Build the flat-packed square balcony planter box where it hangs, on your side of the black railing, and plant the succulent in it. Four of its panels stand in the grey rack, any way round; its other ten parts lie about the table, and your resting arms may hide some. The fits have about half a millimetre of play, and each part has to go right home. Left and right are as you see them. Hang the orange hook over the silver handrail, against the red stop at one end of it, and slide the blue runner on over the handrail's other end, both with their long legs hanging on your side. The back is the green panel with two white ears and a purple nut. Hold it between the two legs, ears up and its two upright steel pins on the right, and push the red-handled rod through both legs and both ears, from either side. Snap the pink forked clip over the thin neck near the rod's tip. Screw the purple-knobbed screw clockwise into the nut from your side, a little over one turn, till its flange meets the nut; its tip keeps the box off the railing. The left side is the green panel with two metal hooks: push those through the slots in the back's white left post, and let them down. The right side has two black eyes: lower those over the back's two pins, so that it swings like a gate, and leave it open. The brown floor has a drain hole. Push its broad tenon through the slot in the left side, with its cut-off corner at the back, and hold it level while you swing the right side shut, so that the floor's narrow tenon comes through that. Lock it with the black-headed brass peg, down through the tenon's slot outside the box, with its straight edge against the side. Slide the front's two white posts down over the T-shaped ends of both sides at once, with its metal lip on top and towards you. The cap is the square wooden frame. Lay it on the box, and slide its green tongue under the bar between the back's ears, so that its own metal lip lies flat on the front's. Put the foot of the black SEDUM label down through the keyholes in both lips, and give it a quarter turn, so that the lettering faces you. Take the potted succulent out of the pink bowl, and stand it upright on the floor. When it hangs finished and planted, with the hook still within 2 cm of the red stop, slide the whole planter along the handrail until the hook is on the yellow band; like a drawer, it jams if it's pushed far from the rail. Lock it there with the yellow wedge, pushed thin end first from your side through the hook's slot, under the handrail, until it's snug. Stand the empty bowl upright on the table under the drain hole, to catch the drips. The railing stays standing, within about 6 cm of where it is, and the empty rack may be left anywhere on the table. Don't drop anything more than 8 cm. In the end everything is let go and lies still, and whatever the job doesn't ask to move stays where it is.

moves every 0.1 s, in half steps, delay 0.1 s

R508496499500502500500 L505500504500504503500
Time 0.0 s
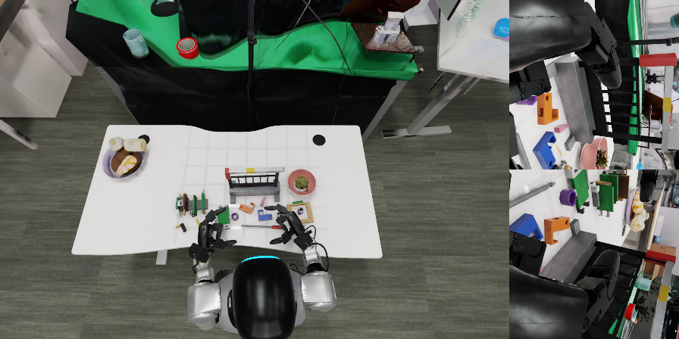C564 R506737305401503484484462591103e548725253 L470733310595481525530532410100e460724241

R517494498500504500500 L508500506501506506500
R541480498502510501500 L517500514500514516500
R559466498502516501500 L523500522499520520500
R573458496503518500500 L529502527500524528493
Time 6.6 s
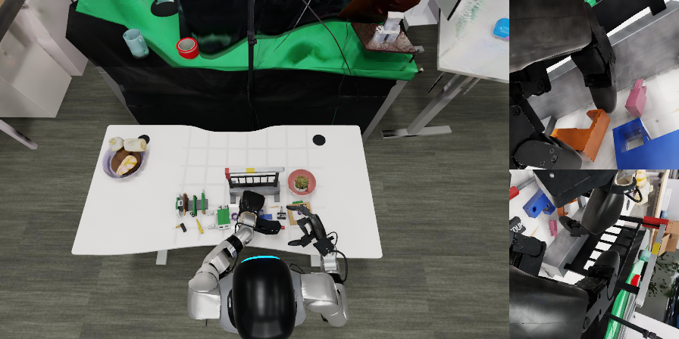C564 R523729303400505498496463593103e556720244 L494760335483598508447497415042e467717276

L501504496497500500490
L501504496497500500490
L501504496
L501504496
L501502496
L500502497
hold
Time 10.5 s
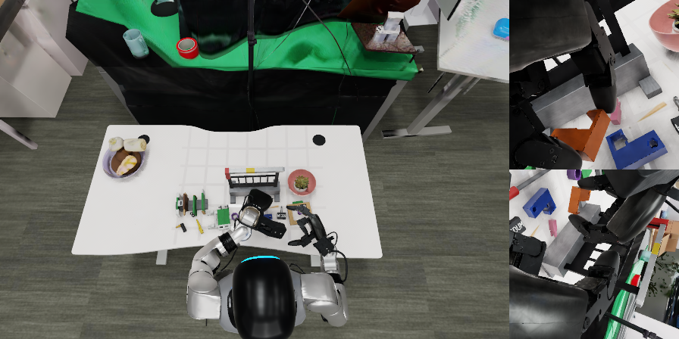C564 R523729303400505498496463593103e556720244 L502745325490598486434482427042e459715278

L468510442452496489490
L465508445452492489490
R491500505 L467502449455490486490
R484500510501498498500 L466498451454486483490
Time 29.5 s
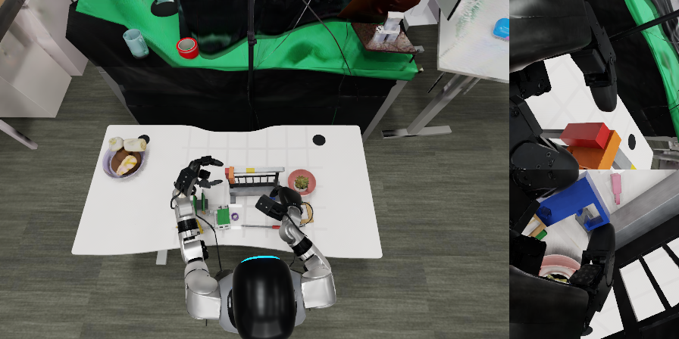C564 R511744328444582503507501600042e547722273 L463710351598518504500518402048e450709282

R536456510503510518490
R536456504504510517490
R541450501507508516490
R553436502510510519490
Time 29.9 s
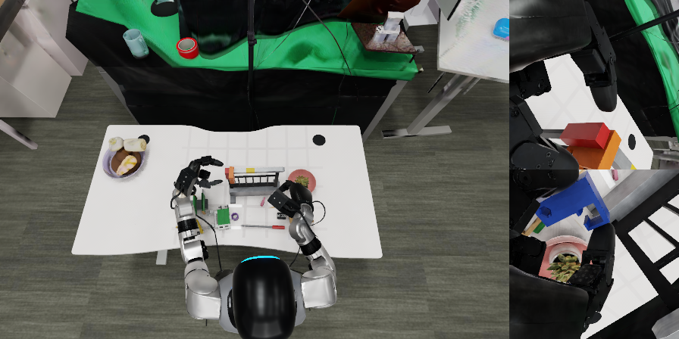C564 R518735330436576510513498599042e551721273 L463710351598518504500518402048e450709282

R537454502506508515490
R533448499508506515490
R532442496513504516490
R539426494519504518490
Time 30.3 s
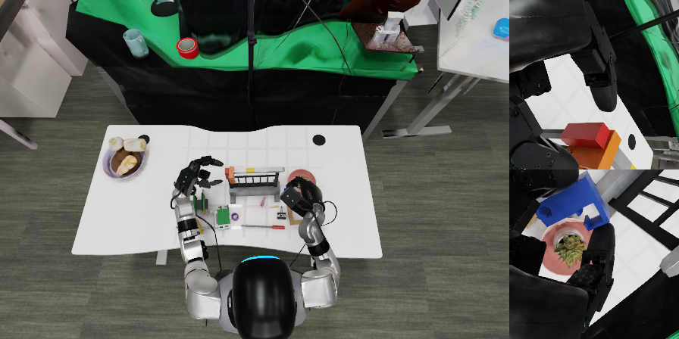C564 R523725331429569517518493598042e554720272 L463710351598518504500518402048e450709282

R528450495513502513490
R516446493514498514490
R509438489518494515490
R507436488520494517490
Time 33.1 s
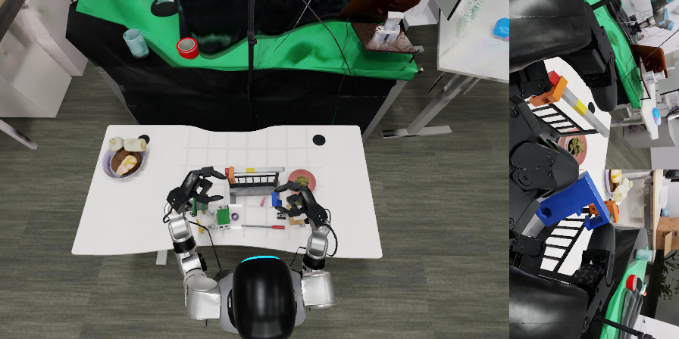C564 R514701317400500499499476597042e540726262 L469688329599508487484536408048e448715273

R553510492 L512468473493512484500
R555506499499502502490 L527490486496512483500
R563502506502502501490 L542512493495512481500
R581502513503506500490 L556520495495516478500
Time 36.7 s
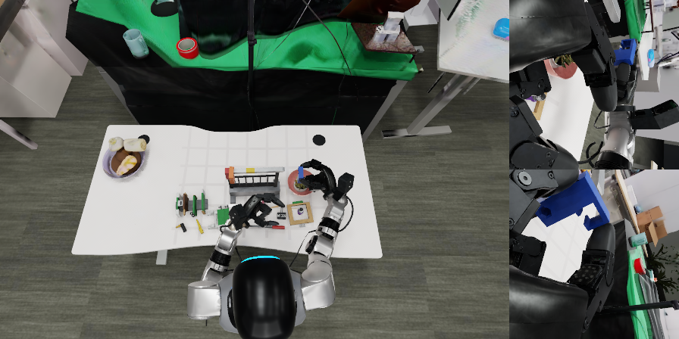C564 R536712345406466502503498600042e548715286 L514713316593490464467524409048e463723261

R474498509496490507490 L507528532492484516500
R481498505499492504490 L500526534490484518500
R481496507499494504490 L499526538490482518500
R486496504 L499520526493488512500
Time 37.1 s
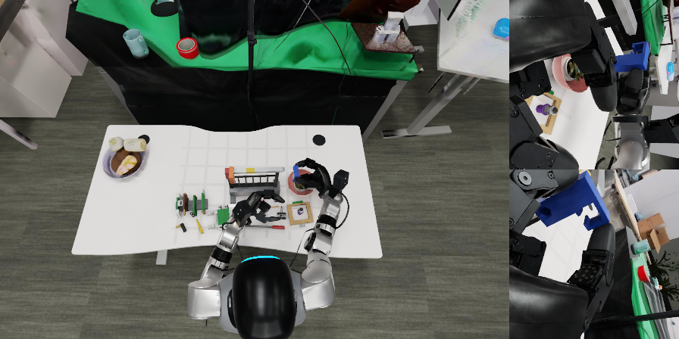C564 R532713347407463499499501600042e547714288 L514716321596499472472517405048e463723264

R493494502 L498516522492488509500
R497492500 L495514519492490509500
R499492502 L495514519494490508500
R499492502 L496512517494490508500
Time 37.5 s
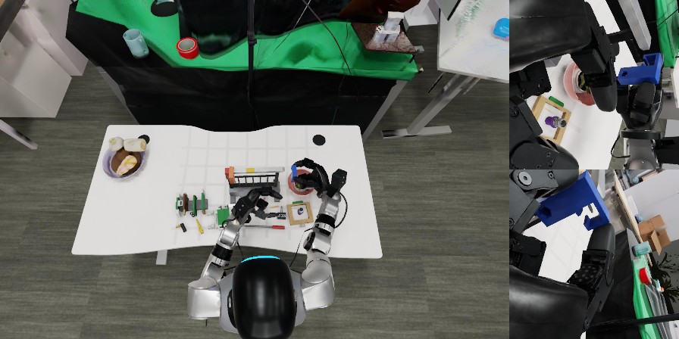C564 R531713347407462499498502600042e547713288 L513719325597503478478512403048e463722266

R499492502 L496512517495490506500
R500492500 L498508512496494505500
R502494501 L498508512496494505500
R502494501 L498508512495494506500
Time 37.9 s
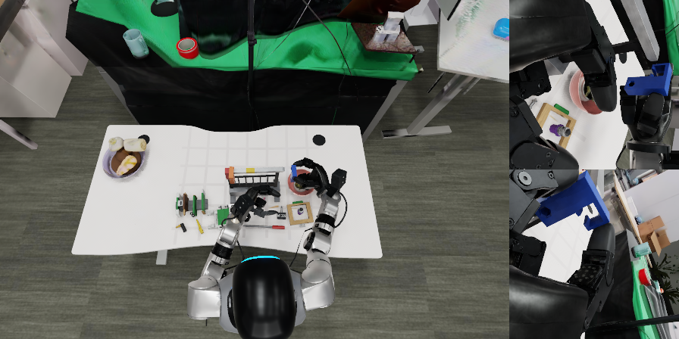C564 R531712347408462498498501600042e547713288 L512720327598506482482509402048e464722267

L498508512496494505500
L501506506
L502504504
hold
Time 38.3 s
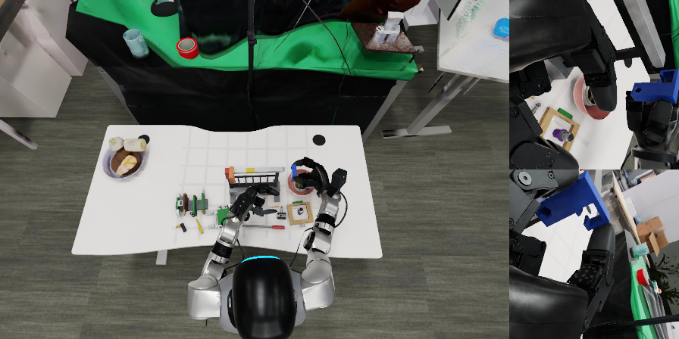C564 R531712347408461498498501600042e547713288 L511721328598508484484507402048e464722267

hold
hold
L504500501
hold
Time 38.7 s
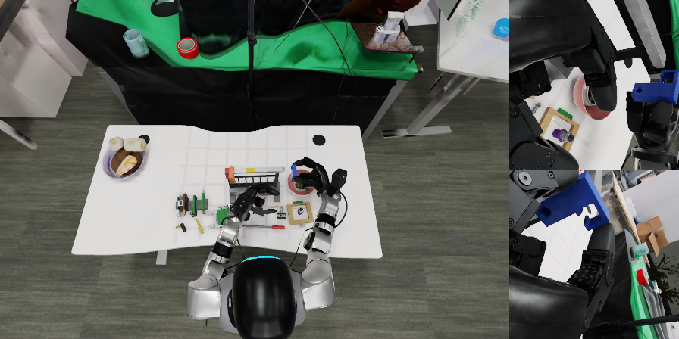C564 R531712347408462498498501600042e547713288 L511721328598508484484506402048e464722267

hold
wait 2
R493502499
R486502498498498499490
R482502500
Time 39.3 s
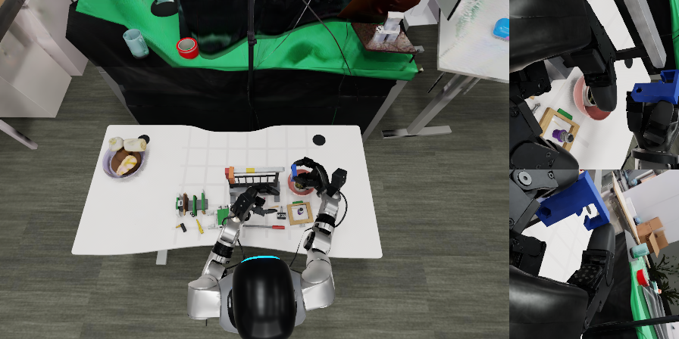C564 R530712347408462498497500600042e546713288 L511721329598508485484507401048e464722267

R480506499
R480508499
R481508497
R486506498498498496490
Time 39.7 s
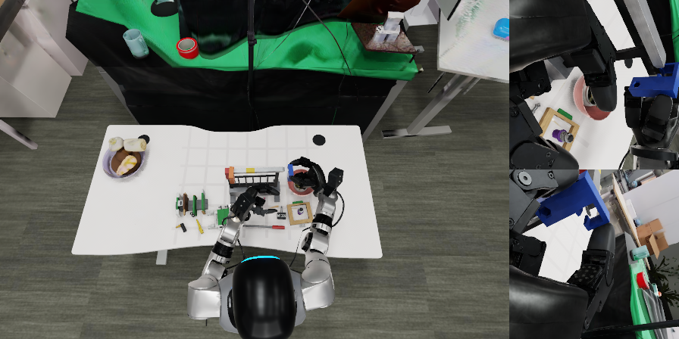C564 R527711347408461497497500600042e545714288 L511721329598508485484507401048e464722267

R490506499
R496506499
R497506500
R497504500
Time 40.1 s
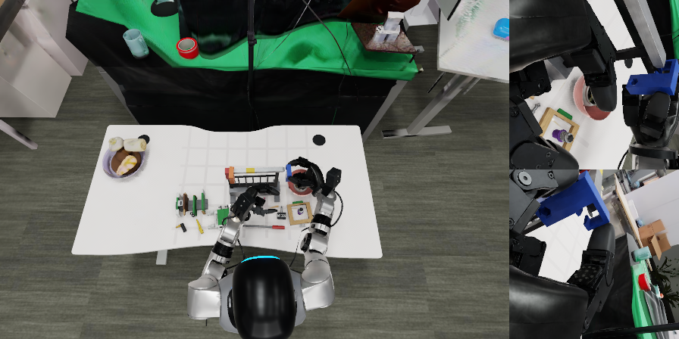C564 R526712347407463496496501600042e544714288 L511721329599508485484507401048e464722267

R497504500
R497504500
hold
hold
hold
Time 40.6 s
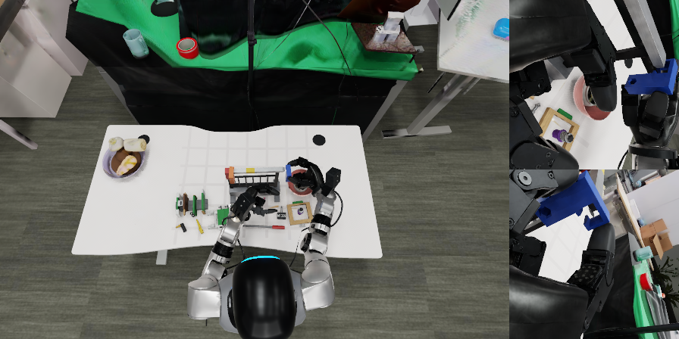C564 R526712347407463497496501600042e544714288 L511721329599508485484507401048e464722267

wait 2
R497500500
R494500501502502501490
R490500499
R488498498
R488498498
R486498498
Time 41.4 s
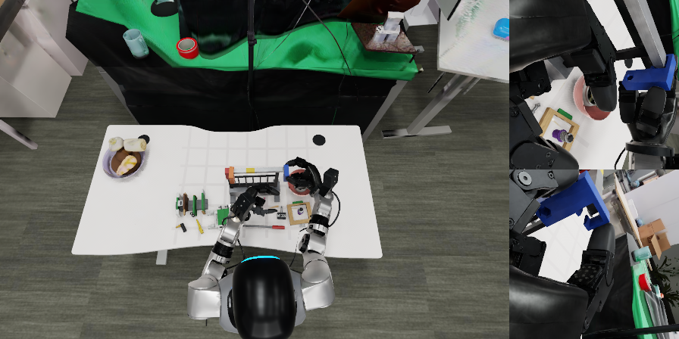C564 R524712347407462497497500600042e543715287 L511721329599508485484507401048e464722267

R487500500
R488502498
R486502498
R486500498
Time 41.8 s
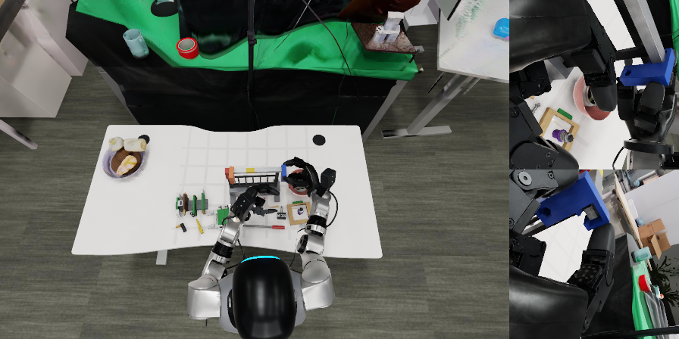C564 R521712347407462497497500600042e541716287 L511721329599508485484507401048e464722267

R493500499
hold
hold
hold
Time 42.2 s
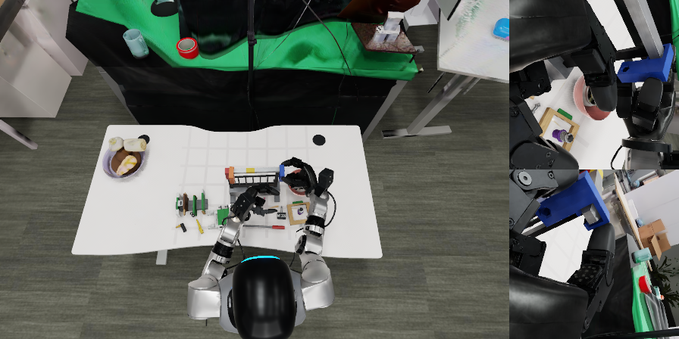C564 R520712347407462497497500600042e541716286 L511721329599508485484507401048e464722267

R500500500499500502515
R500500500499500502515
R500500500499500502511
R500500500500500500507
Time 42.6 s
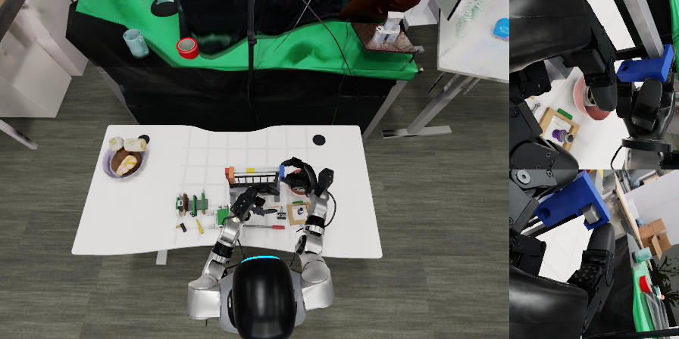C564 R520712347407462497497501600044e541716286 L511721329599508485484507401048e464722267

R500500500500500500506
R500500500500500500506
R498500499500500500505
R500500500500500500505
R500500500500500500505
R500500500500500500505
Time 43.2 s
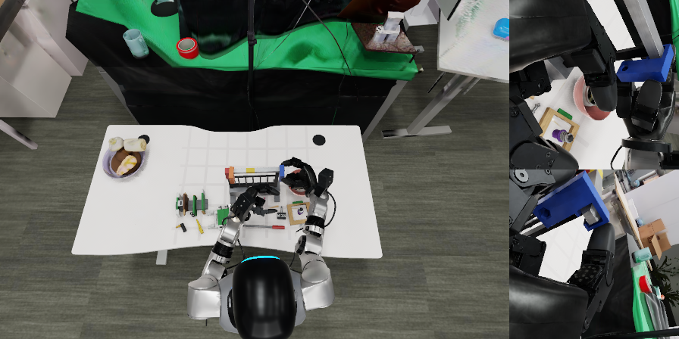C564 R520712347407462497497501600046e540716286 L511721329599508485484507401048e464722267

R500500500500500500505
R500500500500500500505
R501500498500500500505
R500500500500500500505 L501500496e498500499
R500500500500500500505 L502500488498506493500e493500496
L504498480494512482500e487502494
L500496472490518471500e479502490
L494496466487518463500e473502488
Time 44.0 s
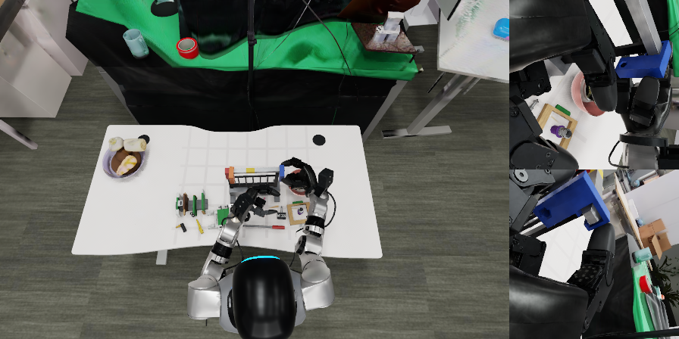C564 R520712347407462497497501600047e540716286 L512721327598503481481507402048e463722267

L484492466485516456500e469502484
L475486471484512450500e467500483
L464484480484506447500e469498484
L451484490483498449500e469498484
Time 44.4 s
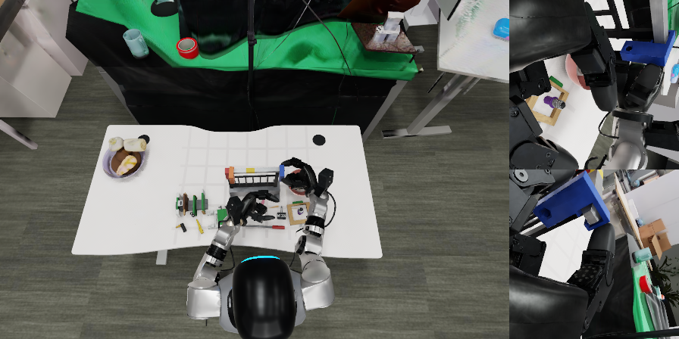C564 R520712347407462497497501600047e540716286 L509721322594478474474505404048e458722265

L444486498483492452500e472498484
L445490504485488459500e476498485
L451494506489488467500e481498489
L464498506492490478500e488498493
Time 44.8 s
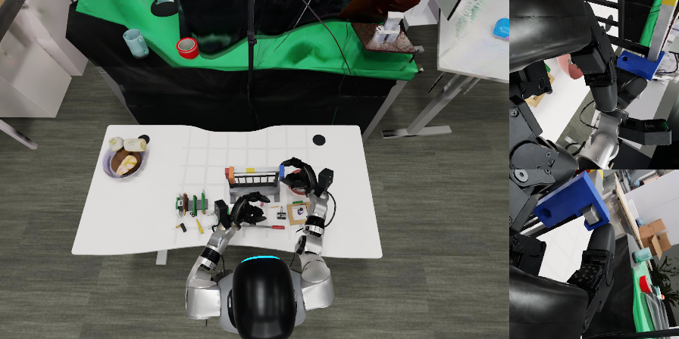C564 R520712347407462497497501600047e540716286 L502719321586453480479503402048e453721262

L478500505496494489500e494500495
L487502503497496495500
L492502501
L492502501
